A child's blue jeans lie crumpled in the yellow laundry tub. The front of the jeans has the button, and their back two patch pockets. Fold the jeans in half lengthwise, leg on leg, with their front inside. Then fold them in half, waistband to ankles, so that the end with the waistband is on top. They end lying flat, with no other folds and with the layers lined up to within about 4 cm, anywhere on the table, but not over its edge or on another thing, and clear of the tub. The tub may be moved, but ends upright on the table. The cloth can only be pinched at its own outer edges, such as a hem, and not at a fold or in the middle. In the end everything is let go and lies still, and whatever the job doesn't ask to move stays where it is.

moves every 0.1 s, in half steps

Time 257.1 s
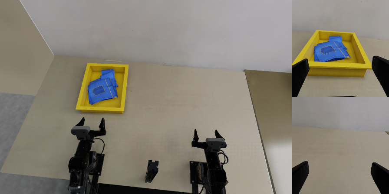C560 R583712322503527596600499497100 L438707334507519598599485496100

L499498516486500503500
L498496530472502506500
L498482550467504511500
L499468566467506515500
L498466578471508516500
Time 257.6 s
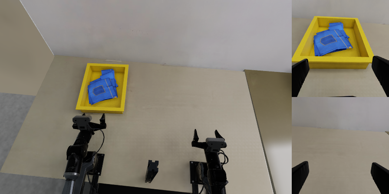C560 R583712322503527596600499497100 L438708342507542590599490497100

L497468587475508516500
L497474568483506511500
L496478573483506509495
L496484579477506508495
L499490562480504506500
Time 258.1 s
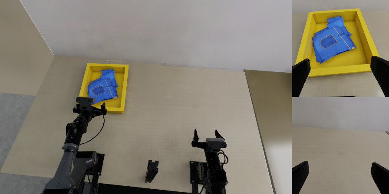C560 R583712322503527596600499497100 L438705357508558581600498492096

L499498560476502502490
L497504566468502502490
L496508579462502501485
L494510583460500501489
L497510560470500500495
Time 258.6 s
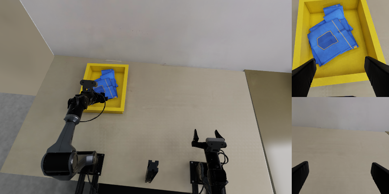C560 R583712322503527596600499497100 L437707371508576564600497491077

L497508560474498502487
L497510564474498504487
L495508567474498504494
L496508558476500504485
L498506548480500504486
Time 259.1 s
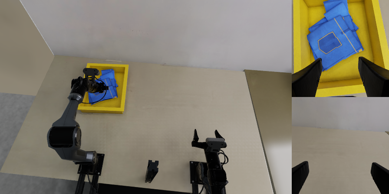C560 R583712322503527596600499497100 L436710384505587549600498492054

L501504538486500501493
L500502532488500501500
L500500526492500503500
L502500522492500503500
L502500520494498502500
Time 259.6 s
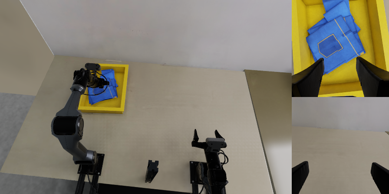C560 R583712322503527596600499497100 L436711390504590543600499492051

L502500520494498500500
L502498520494498500500
L501498518
L501498510
L500496506
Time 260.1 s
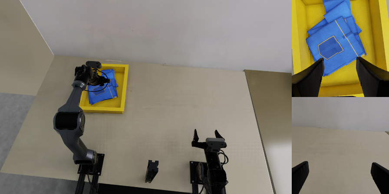C560 R583712322503527596600499497100 L436712393504592540600499493051

L502496504
L502494504
L502496504
L500496504
L500496502
hold
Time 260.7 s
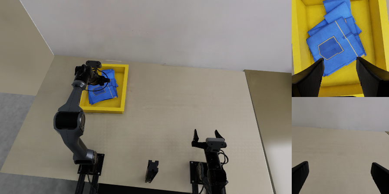C560 R583712322503527596600499497100 L436711393504592540600499493051

hold
hold
hold
L512520521494496500494
L523540540488492499494
L530552548486490499500
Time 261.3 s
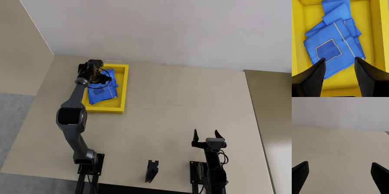C560 R583712322503527596600499497100 L438715398503593536600499495045

L530558548484486499493
L530556550486484499493
L528552550488484499500
L528552550490484499493
L528552550492484501493
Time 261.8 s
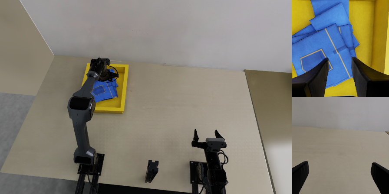C560 R583712322503527596600499497100 L445727409500596528600499506034

L528550548492484501500
L519534533494488500500
L514528525496490500494
L512522523498492502494
L512520523500492502500
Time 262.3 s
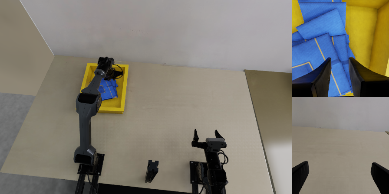C560 R583712322503527596600499497100 L449735415497597524599500513028

L510520519500492502500
L507516515500494500500
L505512512500494500500
L505510512
L505508510498496500500
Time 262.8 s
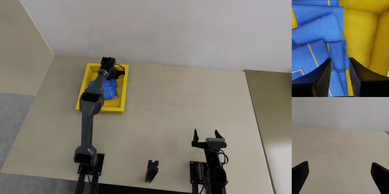C560 R583712322503527596600499497100 L451739419495597524598500518027

L507508510
L505508508498496502500
L502504504
hold
hold
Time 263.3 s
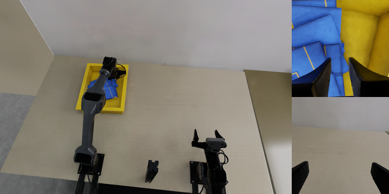C560 R583712322503527596600499497100 L452740420494597523598501520027

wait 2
L500516500498500498500
L502530500496500496500
L502538500494500496500
L504538502494500494500
L504524502
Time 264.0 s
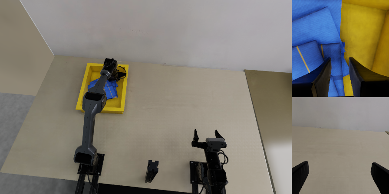C560 R583712322503527596600499497100 L452746420494598519598502520027

L504518502
L502514502
L502518502
L502524502498500498500
L500528502
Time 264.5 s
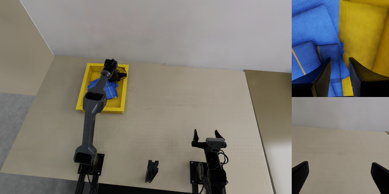C560 R583712322503527596600499497100 L453748420495598519598501520027

L502526500
L502516502
L502512502
L500512502500500496473
L500512502500500496473
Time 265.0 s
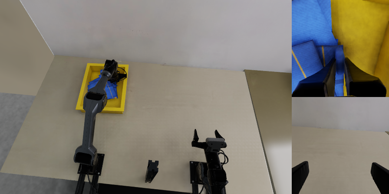C560 R583712322503527596600499497100 L453750420495598518598502520012

L502510502500500498488
L500510502500500498489
L500508502500500498489
L500506502
L498506500
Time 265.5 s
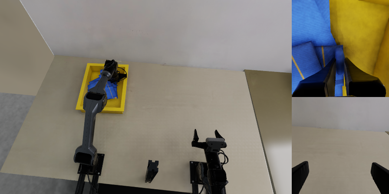C560 R583712322503527596600499497100 L453750420496598518598500520012

L498506498
L498504498
L500504498
L500504498
L500504498
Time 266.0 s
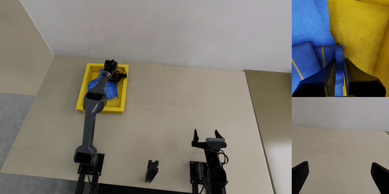C560 R583712322503527596600499497100 L453750420496598518598500520012

L500504498
hold
hold
hold
hold
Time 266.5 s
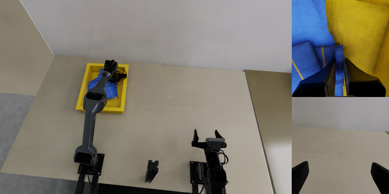C560 R583712322503527596600499497100 L453751420496598518598500520012

hold
L502472494504500500490
L503442490506500500490
L505416488510502497490
L506418494512502497490
L507406491514502499490
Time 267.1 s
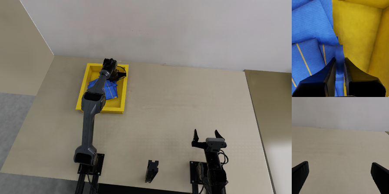C560 R583712322503527596600499497100 L453743419497598521598499520012

L509400487516504499490
L509392485516504499490
L507410489514504499490
L509410487516506501490
L513404481516508503490
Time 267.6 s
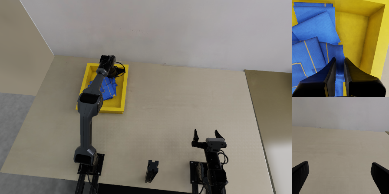C560 R583712322503527596600499497100 L453729417498596527598497519012

L514392479520510502490
L511408485518508503490
L511408483520510504490
L511404481520510504490
L512392479524512504490
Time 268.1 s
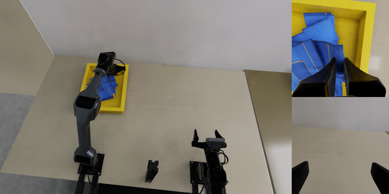C560 R583712322503527596600499497100 L455715413498593536599497513012

L511408487522510502490
L511406485524510502490
L511402483526510504490
L512390479528512504490
L509406485524510504490
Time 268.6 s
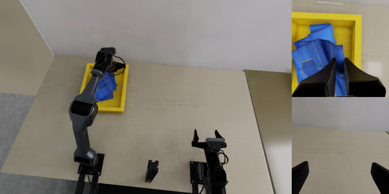C560 R583712322503527596600499497100 L457700410499589546600497507012

L509406485524510502490
L511402483526510504490
L512390479530512504490
L509408481526510502490
L513406481526510502490
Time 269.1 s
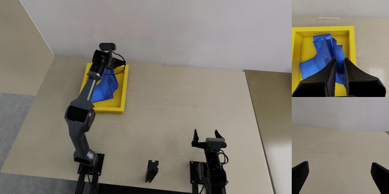C560 R583712322503527596600499497100 L458687407501583556600498500012

L516402479528510502490
L522390476530512502490
L517406481526510500490
L521402480528510498490
L526394478530510498490
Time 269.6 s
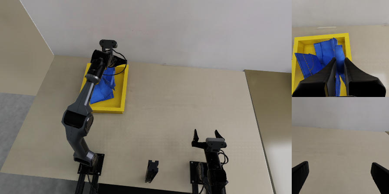C560 R583712322503527596600499497100 L462675404504577564600499494012

L534380475534512497490
L525396480530510498490
L524396478528510498490
L528392474530512498490
L534382469532514496490
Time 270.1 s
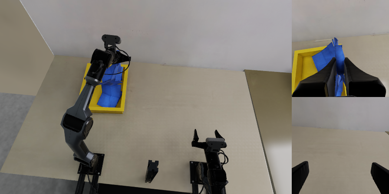C560 R583712322503527596600499497100 L469661401511567573599500486012

L524402470526510496490
L522400470526508496490
L525396466528510496490
L529384464532512494490
L520404468526508494490
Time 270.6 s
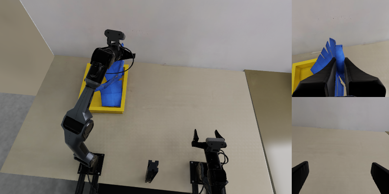C560 R583712322503527596600499497100 L476648398518558580598500479012

L519400466528508494490
L523394464529510492490
L527384462531512492490
L517406467525508492490
R506498500498504500500 L523414466523508492490
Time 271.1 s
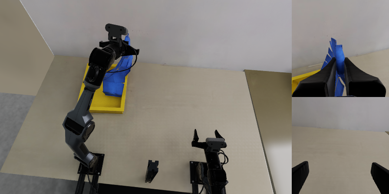C560 R583712322503527596600499497100 L482634394525546585596499472012

R510498499494506498500 L533418463523510492490
R512498499494506498500 L535418463523512492490
R524494500488512497494 L545426454523514492490
R536490499482520497494 L552436450519516492490
R532490500484518497500 L541446457517514493490
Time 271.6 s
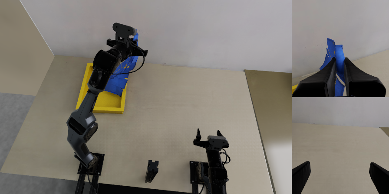C560 R587712322511534593599498489095 L493626388535539586593500462012

R538488497482520497493 L545450454515514493490
R546490496478522496494 L554458452515516493490
R546490496480522498500 L550458452515516491490
R548488496480522498492 L554460452513516491490
R552488496478522502492 L558462447513518489490
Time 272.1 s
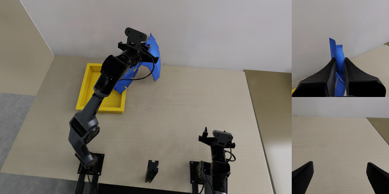C560 R595709321525546585597494475083 L506625381545536582588501452012

R554486498478522502500 L560460445513518489490
R554486498478522502492 L564462447513518489490
R538490497486510503493 L537462463511512489490
R538492497488508507500 L541464463511512489490
R542490499488508507500 L549460456513514487490
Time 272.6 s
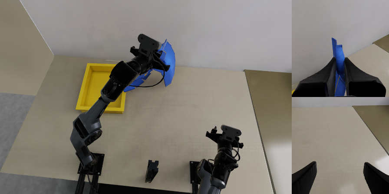C560 R605707321536557574592491462075 L519626373554534577582501443012

R530488502492502505500 L539458461513510487490
R530486504494500504492 L543458459513512487490
R536486503492502507492 L551458456513514485490
R546484502491506509500 L562458449513516485490
R532486502494504506500 L543456461513512485490
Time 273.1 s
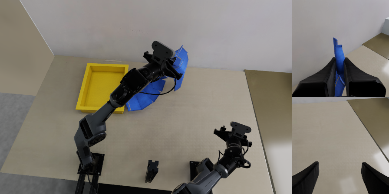C560 R613705321536562569591492459067 L531627366561531573576501435012

R534488499496504506492 L541456461513512483490
R538488501496502506492 L547454456513512481490
R548484502496502506500 L560454447513514481490
R534486501 L543456459511510483490
R534486501500498504492 L541456461511510483490
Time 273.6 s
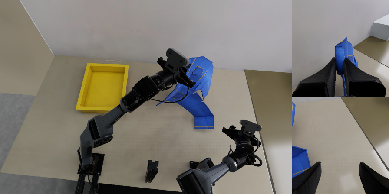C560 R621702320537565566590494456060 L545627359568527568570501429012

R538486501502496506492 L545454456512512479490
R544484503502496506500 L550450452514512477490
R532486504504496504500 L537452459512510479490
R526488504504496502492 L531454465511508481490
R524488504504496502492 L524452468509508481490
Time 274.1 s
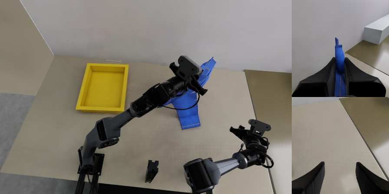C560 R630700320534566567590497457047 L557628352574521564565500424012

R524488504504496502500 L520450468508506479490
R520490502504496502500 L514450471509506481490
R516492503504496502500 L510450473509506481490
R512492503504496502500 L504450478509504483490
R510492503 L500450478509504483490
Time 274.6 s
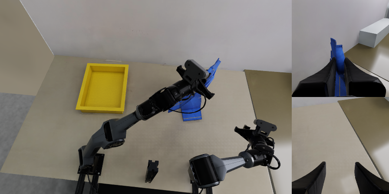C560 R634699320534565568591497458045 L563628349577517561562498422012

R508494503 L498450480509504483490
R508494503 L498450480509504485490
R508492503504496502500 L500454480507504485490
R506494502 L497458482507502487490
R502494502 L489460485505502490490
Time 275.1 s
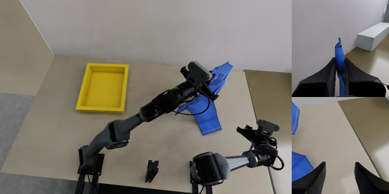C560 R636699320532565569591499459045 L567627347579513560561497421012

R500496502 L483458487505502492490
R500496504 L479456490505500492490
R500496504 L479458490503500490490
R500496504 L481460489503500490490
L483466491503500492490
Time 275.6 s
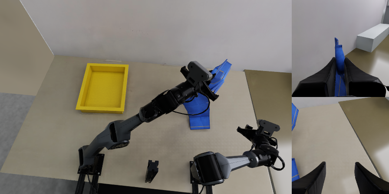C560 R636699321532564570591499459045 L566625347579511560561497421012

L485472493504500494490
L488476495
L492482499
L496492498
hold
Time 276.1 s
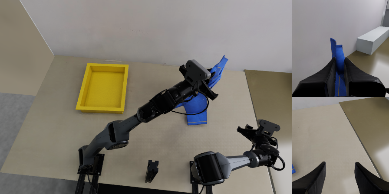C560 R636699321531564570591500460045 L565622346579509560561497421012

hold
hold
hold
hold
hold
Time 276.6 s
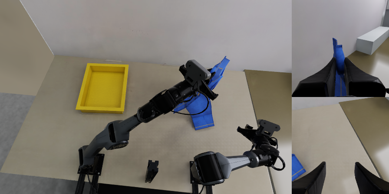C560 R636699321531564570591500460045 L565622346579509560561497421012

hold
hold
hold
hold
hold
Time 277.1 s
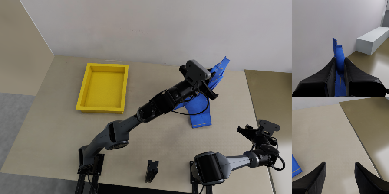C560 R636699321531564570591500460045 L565622346579509560561497421012

hold
hold
hold
hold
hold
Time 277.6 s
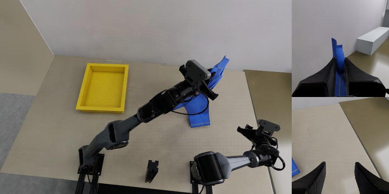C560 R636699321531564570591500460045 L565622346579509560561497421012

hold
hold
hold
hold
hold
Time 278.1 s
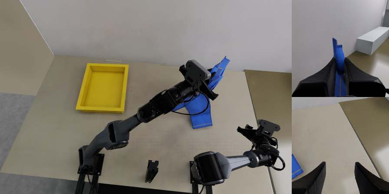C560 R636699321531564570591500460045 L565622346579509560561497421012

hold
hold
hold
hold
hold
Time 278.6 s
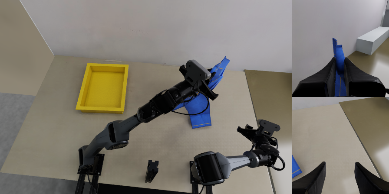C560 R636699321531564570591500460045 L565622346579509560561497421012

hold
hold
hold
hold
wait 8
L500530502493500511490
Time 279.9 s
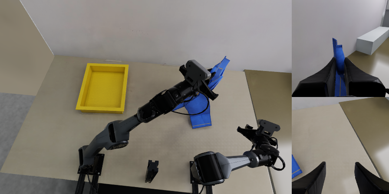C560 R636699321531564570591500460045 L565622346579509560561497421012

L498562504483498519490
L498568504482498521490
L498582506478496524490
L497588508476494528490
L495582508478494526490
